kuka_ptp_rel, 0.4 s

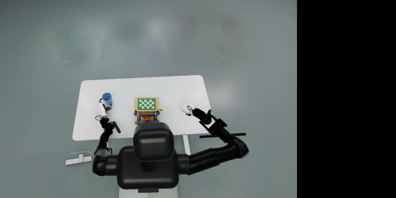R joints 77 -74 -1 105 -115 16 10, 387 -286 170, -10 14 -98, 81 58 0, 8, tips -44 127 181, -48 160 201, -49 123 148, -68 130 138, -88 137 128. L joints -23 2 -74 -41 98 37 2, 547 356 51, 88 -41 -25, 47 84 27, 87, tips 34 90 187, 33 206 193, 43 125 148, 65 130 140, 85 134 133. Camera -90 -7 1309, 47 0 -88, -1 -100 0

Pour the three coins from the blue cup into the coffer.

R: GRIP(5.2)
L: PTP_REL {A1 -1.63, A2 -1.29, A3 -1.33, A4 2.98, A5 0.96, A6 -0.30, A7 -1.23}
L: GRIP(49.8)
L: SET_thumb({thumb_x 0.5, thumb_y 4.3, thumb_z 0.9})
L: SET_index({index_x 2.4, index_y -8.6, index_z 3.8})
